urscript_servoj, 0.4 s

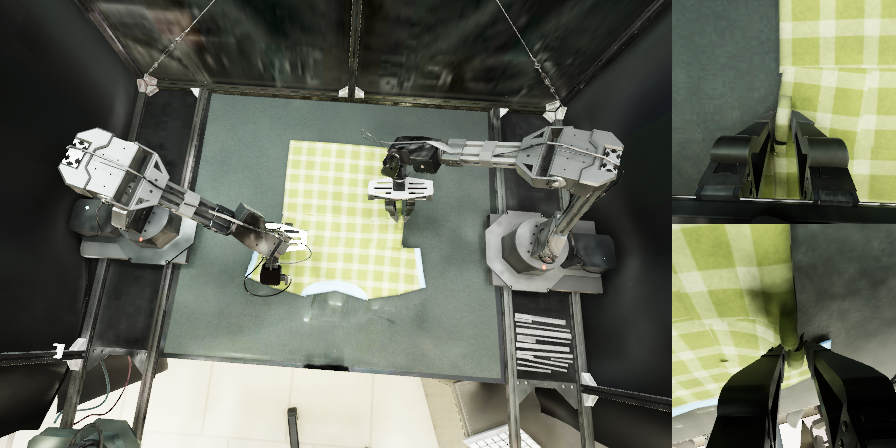R joints -20 16 19 15 73 66, 56 -149 60, -34 -20 -92, -1 -98 22, 12. L joints -13 15 33 26 55 61, 15 154 15, 35 6 -94, 1 -100 -7, 12. Camera -240 0 968, 28 1 -96, 7 -100 1
servoj([-0.3468, 0.2854, 0.3246, 0.2549, 1.2806, 1.1562]) # right
rq_move(196) # right
servoj([-0.2285, 0.2638, 0.5677, 0.4544, 0.9631, 1.0703]) # left
rq_move(196) # left

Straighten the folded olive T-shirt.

servoj([-0.2768, 0.4508, -0.1190, 0.2252, 1.6537, 1.3210]) # right
rq_move(211) # right
rq_move(214) # left
